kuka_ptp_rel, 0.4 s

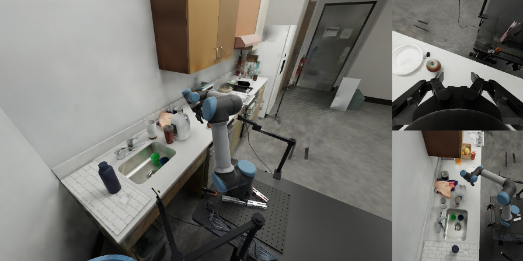R joints -217 -66 79 -87 -115 126, 490 -330 293, -46 -18 -87, -36 93 -1, 73. Camera -75 686 984, 44 -70 -57, -85 -53 0

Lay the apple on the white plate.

PTP_REL {A1 -1.18, A2 7.97, A3 -6.28, A4 0.25, A5 -5.03, A6 -0.82}
GRIP(81.8)
